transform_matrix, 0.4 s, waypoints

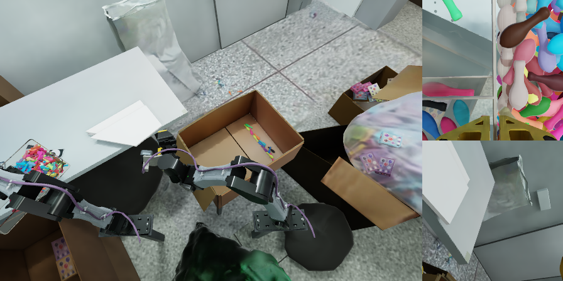R 293 158 174, 87 45 -18, 29 -20 93, 92. L 124 651 195, 13 23 -97, 84 -54 -1, 2. Camera -127 -48 988, 46 0 -89, -3 -100 -2
right matrix: -0.388 0.295 0.873 0.293 0.868 -0.201 0.453 0.158 0.309 0.934 -0.178 0.174; gripper: 0.092
left matrix: 0.521 0.844 0.131 0.124 0.813 -0.537 0.225 0.651 0.260 -0.011 -0.965 0.195; gripper: 0.002

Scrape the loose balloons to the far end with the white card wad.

right matrix: 0.053 0.441 0.896 0.282 0.821 -0.530 0.212 0.010 0.568 0.724 -0.390 0.213; gripper: 0.093
left matrix: 0.733 0.651 0.196 0.216 0.628 -0.759 0.174 0.569 0.262 -0.004 -0.965 0.203; gripper: 0.000
